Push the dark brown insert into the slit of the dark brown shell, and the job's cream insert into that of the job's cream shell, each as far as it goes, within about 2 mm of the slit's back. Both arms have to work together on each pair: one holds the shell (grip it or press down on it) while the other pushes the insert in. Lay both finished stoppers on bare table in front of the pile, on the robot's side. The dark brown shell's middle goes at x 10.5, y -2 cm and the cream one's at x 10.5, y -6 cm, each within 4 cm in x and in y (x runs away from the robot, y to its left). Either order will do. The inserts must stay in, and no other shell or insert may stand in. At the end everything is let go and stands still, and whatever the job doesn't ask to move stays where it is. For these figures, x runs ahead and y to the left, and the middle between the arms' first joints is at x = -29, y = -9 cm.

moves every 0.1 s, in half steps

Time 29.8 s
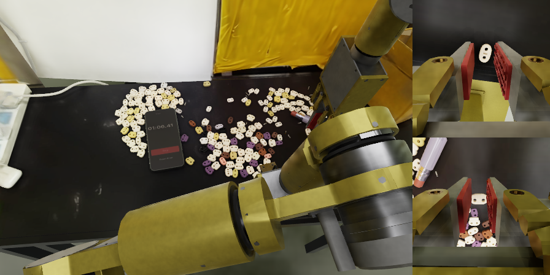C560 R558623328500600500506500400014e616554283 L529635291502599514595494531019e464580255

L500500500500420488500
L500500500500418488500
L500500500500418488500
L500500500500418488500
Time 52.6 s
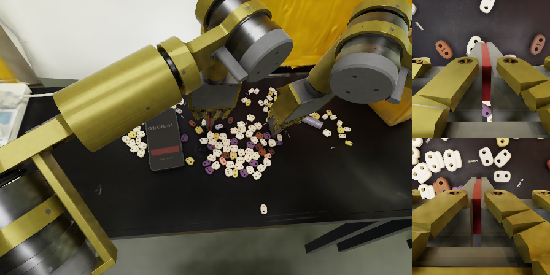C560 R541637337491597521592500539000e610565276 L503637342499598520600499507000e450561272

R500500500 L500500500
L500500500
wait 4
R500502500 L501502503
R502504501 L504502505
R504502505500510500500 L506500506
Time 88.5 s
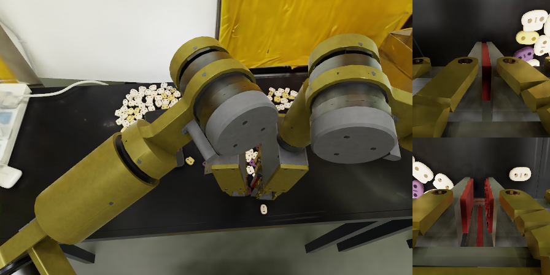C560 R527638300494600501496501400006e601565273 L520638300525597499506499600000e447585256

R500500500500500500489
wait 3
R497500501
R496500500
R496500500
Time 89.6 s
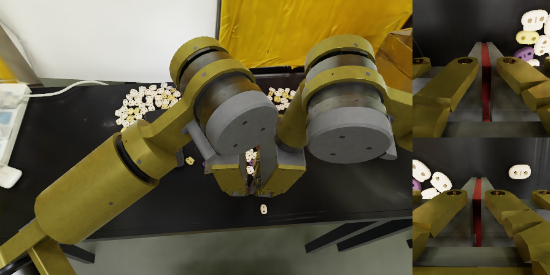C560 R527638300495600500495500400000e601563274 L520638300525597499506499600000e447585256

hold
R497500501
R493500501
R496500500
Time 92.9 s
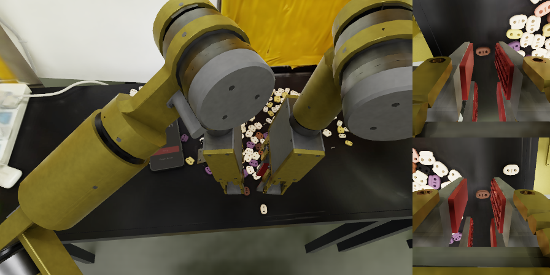C560 R528627300494600502495501400023e602561275 L517628300524597499507500600021e447581260

hold
hold
hold
hold
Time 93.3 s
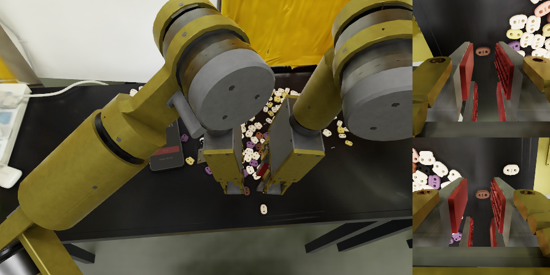C560 R528627300494600502495501400023e602561275 L517628300524597499507500600021e447581260

hold
hold
hold
hold
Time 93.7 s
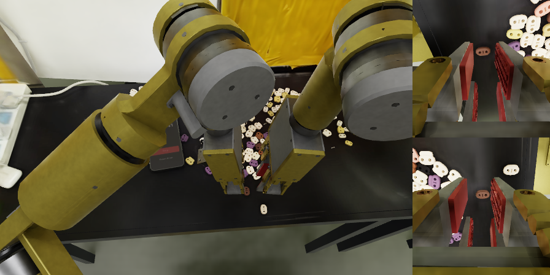C560 R528627300494600502495501400023e602561275 L517628300524597499507500600021e447581260

done
